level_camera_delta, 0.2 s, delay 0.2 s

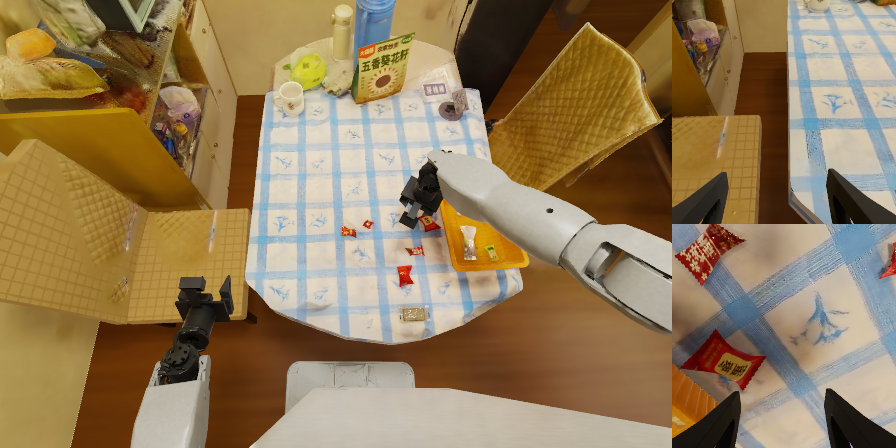R 230 856 421, -2 100 1, -86 -2 51, 51. L -284 771 188, 0 47 89, 100 0 0, 61. Base. Head 0 66. Camera 959, 0 92 40, 100 0 0

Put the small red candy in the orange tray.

R449516496499498499501 L500500500500500500501 B500500500 E500500
